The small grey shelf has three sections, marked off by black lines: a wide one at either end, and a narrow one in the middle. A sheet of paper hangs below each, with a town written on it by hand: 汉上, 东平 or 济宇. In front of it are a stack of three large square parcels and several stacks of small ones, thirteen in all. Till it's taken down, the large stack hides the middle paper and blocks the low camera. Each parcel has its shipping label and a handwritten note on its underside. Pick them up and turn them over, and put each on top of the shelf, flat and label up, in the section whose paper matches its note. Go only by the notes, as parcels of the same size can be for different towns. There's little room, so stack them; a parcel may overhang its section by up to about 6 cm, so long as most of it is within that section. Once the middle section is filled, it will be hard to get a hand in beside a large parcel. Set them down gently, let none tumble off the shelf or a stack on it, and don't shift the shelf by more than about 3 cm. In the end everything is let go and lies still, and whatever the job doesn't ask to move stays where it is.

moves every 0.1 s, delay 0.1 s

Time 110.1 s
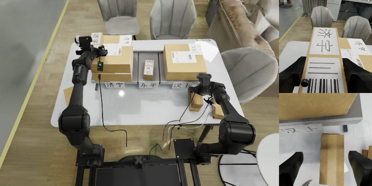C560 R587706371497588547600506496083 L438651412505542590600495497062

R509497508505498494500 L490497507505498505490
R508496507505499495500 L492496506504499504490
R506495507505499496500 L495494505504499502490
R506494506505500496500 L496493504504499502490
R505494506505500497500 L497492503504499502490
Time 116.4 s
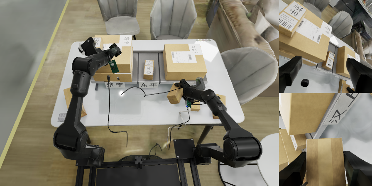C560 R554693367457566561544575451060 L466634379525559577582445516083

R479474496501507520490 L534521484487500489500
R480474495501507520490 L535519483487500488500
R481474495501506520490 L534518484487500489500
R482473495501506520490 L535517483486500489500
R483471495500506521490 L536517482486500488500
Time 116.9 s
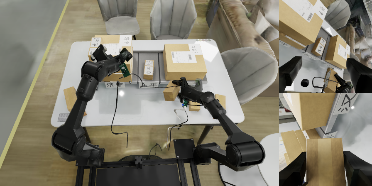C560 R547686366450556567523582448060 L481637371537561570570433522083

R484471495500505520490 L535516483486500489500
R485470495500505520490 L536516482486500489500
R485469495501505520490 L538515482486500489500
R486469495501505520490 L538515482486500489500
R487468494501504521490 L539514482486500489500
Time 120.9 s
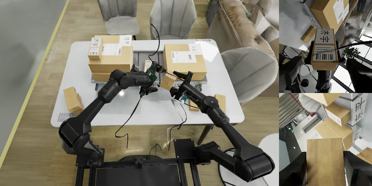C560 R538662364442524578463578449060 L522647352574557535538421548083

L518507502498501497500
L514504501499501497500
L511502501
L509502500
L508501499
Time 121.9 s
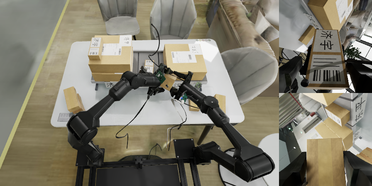C560 R538662364442524578463578449060 L532655356574557534538421549076

L501492496499501497479
L500495494498501498490
L500495495498501499490
L500495495498501499490
L500496495
L500496495
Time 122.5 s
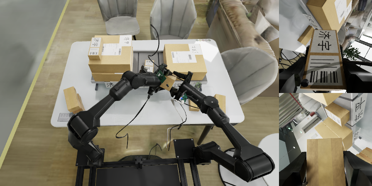C560 R538662364442524578464578449060 L532654357575557535537421548060

L500497495
L500497496
L500497496
L500497496
L500498497
L500498497
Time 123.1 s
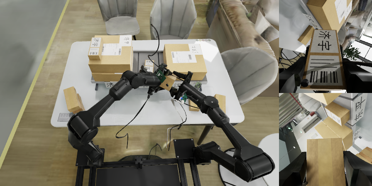C560 R538661364442524578463578449060 L532654357575557535537421549060

L500499497
L500499497
L500499498
L500499498
L500499498
L500499498
L500499498
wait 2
R500502501500501500525
R500502501500501500525
R504500495501500500517
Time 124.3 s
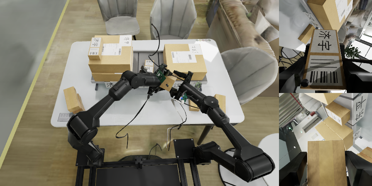C560 R539661364443524579462578450074 L532653354576557532538422550060

R504497486 L499502511503498500490
R510496479502496497500 L499504513503497500490
R514495474503495494500 L498503512503497500490
R517500476504495488500 L491502516506498503490
R518505480503496484500 L484499519509498506490
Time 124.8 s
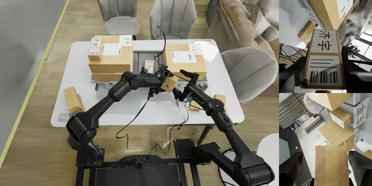C560 R545659361446523581464581453083 L533652354577556532536421549060

R518510486503496481500 L474495524512498509490
R518512491502496480500 L467491526514499511490
R514510494502497483500 L470489521513500510490
R514511497502497483500 L468487520514500510490
R516512500502497482500 L465485520515499511490
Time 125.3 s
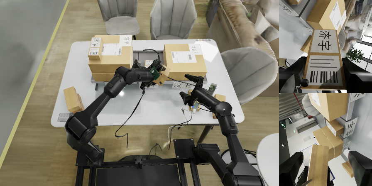C560 R553662356448532579485588455083 L524652363570559541544420540060

R515511501502498484500 L468485516514499510490
R516516503501497483500 L466484518515499511490
R518521506499497482500 L464484520515499512490
R516520507499497484500 L469485517513499511490
R518523508498496484500 L466484518514498511490
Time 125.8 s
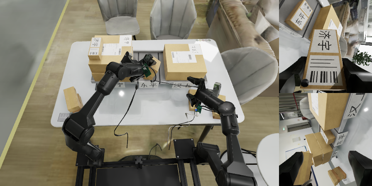C560 R560667355455543578512590458083 L510647371561560552555421526060

R520528510497495483500 L464483519515498512490
R518526509497495485500 L469485517513499511490
R519527508496494485500 L467484518514499512490
R522528507496494484500 L464483519514498513490
R519524506497494486500 L468484517513498512490
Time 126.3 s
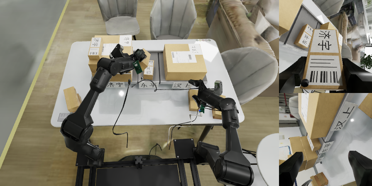C560 R569678358461556573534583455083 L498643379553558562566426514060

R521524505497494485500 L466483518514497513490
R524524504497493484500 L464482519514497513490
R522521504497494486500 L467483517513498512490
R524520503497494485500 L465481519513497513490
R527519502497494484500 L463480520514497514490
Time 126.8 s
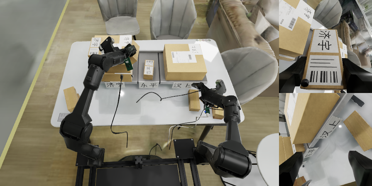C560 R578687359469566568555571456083 L485638386543555571576435505060

R525517502497494485500 L466482519513496513490
R528517501497494485500 L464485520512496513490
R530518500496493484500 L462485522513495514490
R528517500497494485500 L465484522513496513490
R530517499496493484500 L463483523513495514490
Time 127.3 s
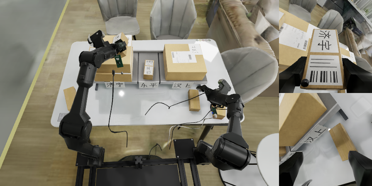C560 R590693359479575563573555460083 L471633392532551580585447499060

R534518499496493483500 L460484524513495515490
R532515500497494485500 L465486521512495514490
R535516500497494484500 L464490522511496515490
R538517500497494482500 L462493524511496517490
R534515500498495484500 L467494522510496515490
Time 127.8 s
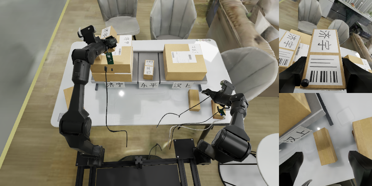C560 R602700358488581557587537466083 L457630399521546586593463497060

R535516499497494483500 L466498523509496516490
R535515498497494483500 L467502523508497516490
R534514498497494483500 L468505523507497516490
R530512498498494486500 L471508521506497515490
R525509498498495488500 L477506517505497512490
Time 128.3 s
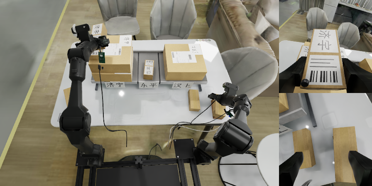C560 R615706357499585553595517474083 L445633407511543590598482497060

R520507498498496490500 L481503513505498510490
R516505499499498492500 L483500511505498509490
R514504499499498493500 L485498509505498508490
R513503500499499493500 L487497508505498506490
R512503500499499494500 L488497507504498506490
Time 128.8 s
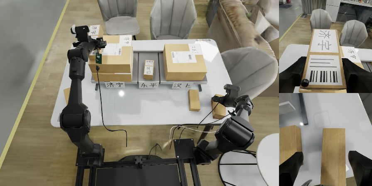C560 R621709356504586550598507479083 L440637411506542590600492497060

R511502500500499494500 L488497507504498506490
R511502499500499494500 L488497507504498506490
R510501500500499494500 L489495505505499505490
R507501500500500496500 L491494504504499504490
R505501500500501497500 L493492503504499503490
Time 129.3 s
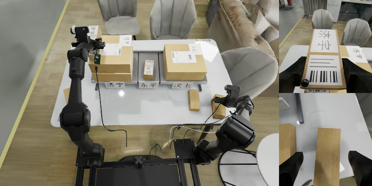C560 R624710356507587549598503482083 L437639413504542591600497497060

R504500501 L496491502504499502490
R504499501 L497490502504499502490
R504499501 L497489501505499501490
R502499501 L497491501504499501490
L497492501503499501490
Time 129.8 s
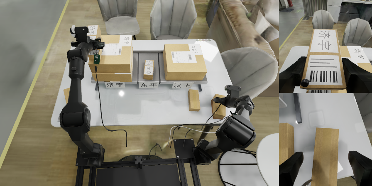C560 R625711355509587549598501482083 L436639414503541591600498498060

L498495499
L499496499
L499497499
L500498499
L500498499
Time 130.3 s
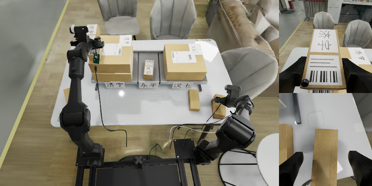C560 R626711356509587549598500481083 L436638414502539592600499498060

L500498499
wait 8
R502512508500504500500 L501508502495500501490
R504525516501508500500 L502516504490500501490
R505536518500508500500 L502525505486500501490
R505541515500506501500 L502536506483500501490
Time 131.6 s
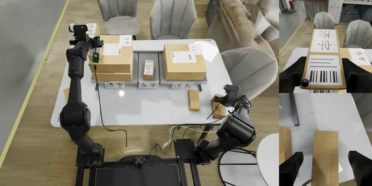C560 R626714358512586549597499477083 L435637414501541591600500499060

R504533510500504501500 L502537505486500501490
R504524507 L503533504491501501490
R503513504 L504525502495501500490
R501506502 L504520502496501500490
R500503501500499500468 L504512501
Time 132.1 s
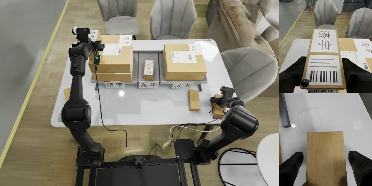C560 R627725362514586549596500472083 L434647415500552585600501500060

R499502500499499500468 L504507500
R499503500499499500480 L504507500
R499503500499499501490 L504507500
R500502499499499500490 L504507500
R500502499499500501490 L504505500
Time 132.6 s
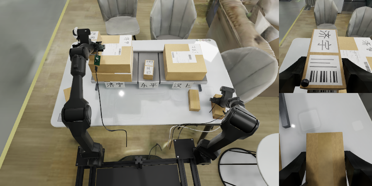C560 R627725362514586549596500472062 L435648415500553585600500500060

L503504500499501500525
R500501500 L502504500499501500525
R499493500 L501503500499500500517
R498486500500499501490 L500502500
R487476503503502505490 L500497496
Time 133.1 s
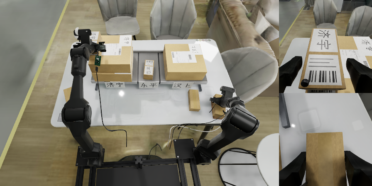C560 R627725362514587548596500473062 L435649415500553585600501499083

R477467506506505510490 L499491491
R480468508506505509490 L499491491
R475467509507506510490 L499477484501499498500
R469466509507506513490 L498464479503498495500
R465466508507507514490 L497456475504496493500
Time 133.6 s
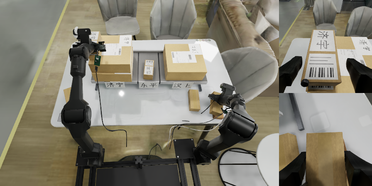C560 R620718363507587549594511468062 L436646413501553585600501499083

R464468507507507515490 L497454475505496491500
R469472507507506514490 L496461478504496491500
R469474507507506514490 L496465479504496491500
R469475507507506514490 L497467479504496490500
R468475507506506514490 L497466478505496489500
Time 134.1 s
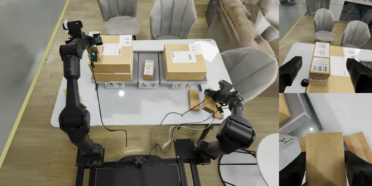C560 R607709364495584554586531460062 L436626404502545590599490503083

R463477507506506517490 L500466476505496488500
R460478507506507519490 L504467474505496486500
R467481507506506516490 L504476480503497489500
R464483506505506517490 L512487483499499487500
R459484505505507520490 L520496485497500485500
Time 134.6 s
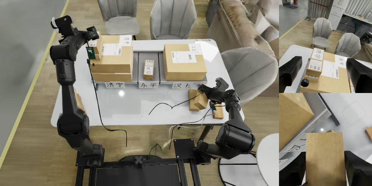C560 R594703367484579559576548456062 L437611394503536593597475506083

R457483504504507521490 L530510487493502483500
R458483504504508521490 L536519490490502484500
R467485504504507517490 L529524495489502487500
R471484504504507516490 L528531498487501489500
R472483505504506516490 L528534498486501490500
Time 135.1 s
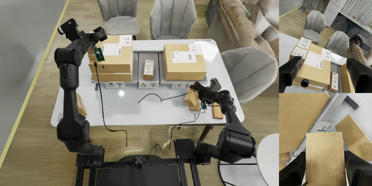C560 R579700367471573562559564451062 L450612387514540591590456506083

R472482505504507517490 L532536496486501490500
R471480504504507517490 L533535494486501490500
R471478503504507518490 L533534492486501490500
R472477503504506517490 L532532492486501491500
R472476502503506518490 L532530490486500490500
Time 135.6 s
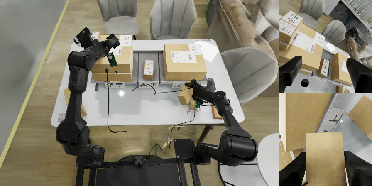C560 R570696368464567565544574449062 L463621383523549584583445509083

R471475501503506518490 L533529488486500490500
R473476500503506518490 L531527488487500490500
R474475499503505518490 L532525486486500490500
R474473499502505519490 L533523485486500489500
R476473499502505518490 L531521486487500490500
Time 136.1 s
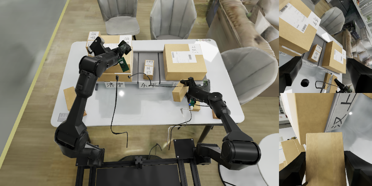C560 R559689369456557569523582447062 L479628374535555575572432516083

R476472499502505518490 L532522485486500490500
R476470499503505518490 L534522484486500489500
R478470499503504518490 L533521485486500490500
R479469498502504518490 L534520485486500490500
R479467497502504519490 L535519485486500490500
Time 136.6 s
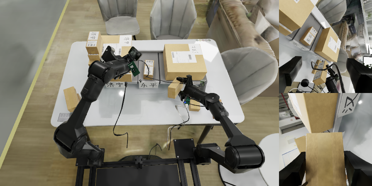C560 R551682368450548572505585447062 L492632366545559567560424525083

R479466497502504518490 L536519485487500490500
R480464497503503518490 L537520484487500490500
R481463497503503518490 L538520483486500490500
R482463496503502518490 L536519483487500491500
R486468497503501514490 L526517490490500495500
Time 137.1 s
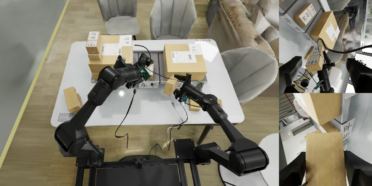C560 R544674367447537576483583447062 L507636356557559557546420538083

R488471496502500512490 L523517492491500497500
R489473496502500511490 L520516493491500498500
R489474495502500511490 L520517493491500498500
R490476495503499510490 L518518495492500499500
R491477496503499509490 L517519497493500500500
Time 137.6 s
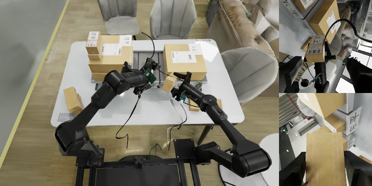C560 R541668367446531578471580448062 L515636350563559551539419545083

R491478496503498507490 L515518498493500501500
R492479496503498506490 L514517499494500501500
R492479495503498506490 L514517500494500501500
R491480495503498506490 L514517500494500501500
R491480495503498506490 L514518500494500502500
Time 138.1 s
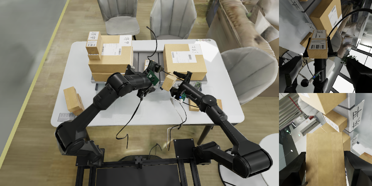C560 R540666367445529579466578448062 L518637347566558548536420548083

R493481496503498505490 L511518502495499502500
R494482496503498505490 L509517503496499503500
R494483496503497504490 L507516505497499504500
R494483496504497503490 L506515505498500504500
R494484496504497503490 L505515506498499504500
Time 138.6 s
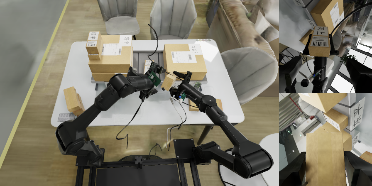C560 R539665367445528579464577448062 L520638345567558546534421550083

R494486496503497503490 L505515506498499504500
R495492496502497502490 L504513506498499504500
R496496497 L502509504
R497499498 L500504502
hold
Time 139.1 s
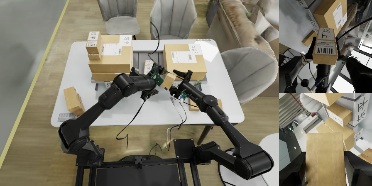C560 R538661366443524579463578449062 L522642347565561546536423552083

hold
hold
hold
hold
hold
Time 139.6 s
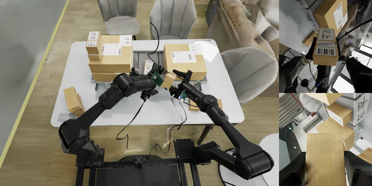C560 R538661366443523578463578450062 L521642347564562545537423552083

hold
hold
L506504505500503498500
L512509509500507496500
L520514514501508495500
L524518515500507495500
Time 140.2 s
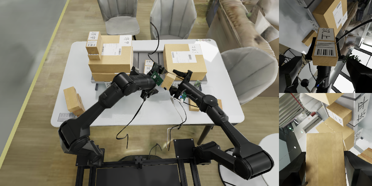C560 R538661366443523578463578450062 L522643348567561543538422551083

L523518514500505496500
L520514510500503497500
L516509508500502497500
L513506506500501497500
L512504504500501497500
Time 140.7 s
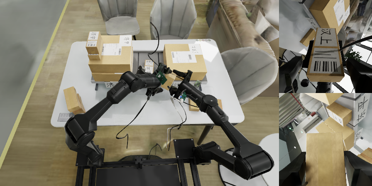C560 R538661366443523578463578450062 L529650353569560540539422549083

L510502503500501497500
L510501502499501497500
L510500501500501497500
L510499501500501496500
L508496500500501496500
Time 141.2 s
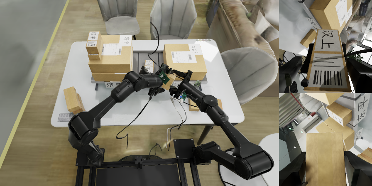C560 R538661366443523578463578450062 L532654356569561539540423549083

L507494498500501496468
L505493497500501496468
L504493496501501496481
L503496495500501497490
L503496495500501497490
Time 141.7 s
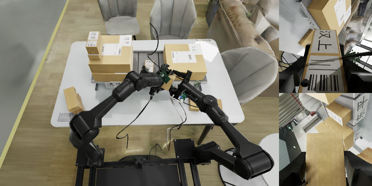C560 R537661365442524578463578449062 L533654357570560540539422549062

L503496495500501498490
L503496495
L503496495
L503496496
L503497496
L502497496
L502497496
L502497497
L502498497
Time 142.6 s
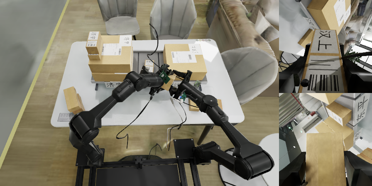C560 R537661365442523578464578450062 L533654357570559540538421549062

L502498497
L502498498
L502498498
L502498498
L501499498
L501499498
L501499498
L501499498
L501499498
L501499499
hold
L501499499
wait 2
R500500501500500500523
R500500502499500500523
R504498496500500499515
R508498490 L490501514501496501490
R516498483503499494500 L488502516502496502490
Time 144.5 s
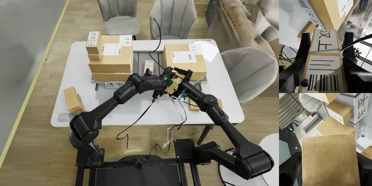C560 R538660365442523578460576448083 L537653351574558535538422549062

R521498478505498491500 L490502513502496502490
R524505478505498485500 L494501513505499503490
R526510481504498481500 L498502513508501505490
R527516486503499477500 L501501517513503507490
R529520490502500475500 L504501521517504510490
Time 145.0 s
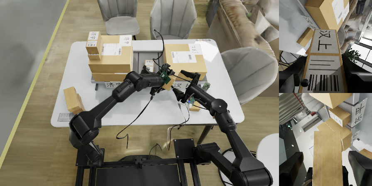C560 R546658358443526578471583452083 L534652356571558540539420545062

R529523495502500473500 L505503525519505511490
R530523498501500473500 L505503526520505512490
R527524501501498473500 L506503527520505512490
R525525504500496473500 L505502527520505512490
R521528509500494474500 L506502528520505512490
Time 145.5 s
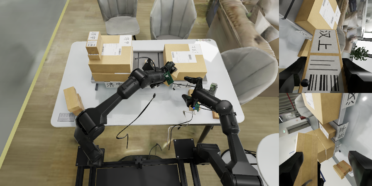C560 R555666354451544575502586450083 L537653365567557548553418522062

R518531513499493475500 L506502527521505512490
R516534515498491476500 L506502527521505512490
R515535516498490476500 L506501528521505512490
R515534516498489476500 L506501528521505512490
R516534516498489476500 L506500528522505512490
